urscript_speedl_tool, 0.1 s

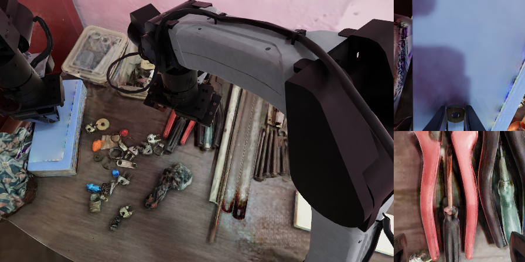R -1 510 279, 6 100 7, 93 -3 -35, 88. L -272 508 265, -2 100 1, 97 2 25, 16. Camera 561, 4 90 42, 100 -5 0

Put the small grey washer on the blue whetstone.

speedl(in_tool([0.000, 0.000, 0.000, 0.00, 0.00, 0.00]), a=5) # right
rq_move(25) # right
speedl(in_tool([0.000, 0.000, 0.000, 0.02, 0.00, 0.02]), a=5) # left
rq_move(250) # left
